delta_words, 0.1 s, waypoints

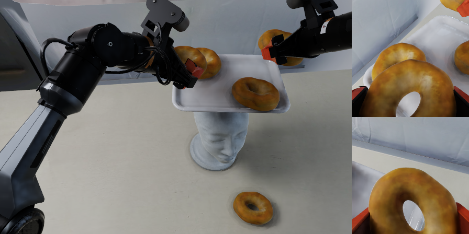R 235 369 475, -28 72 63, 92 1 40, 80. L 14 363 425, 58 59 57, 67 5 -74, 82. Camera 727, 0 79 61, 100 0 0

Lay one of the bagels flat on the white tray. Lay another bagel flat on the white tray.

R left 31 up 2 away 7 ccw 1 close 6 L right 24 up 1 near 11 tipright 1 close 7
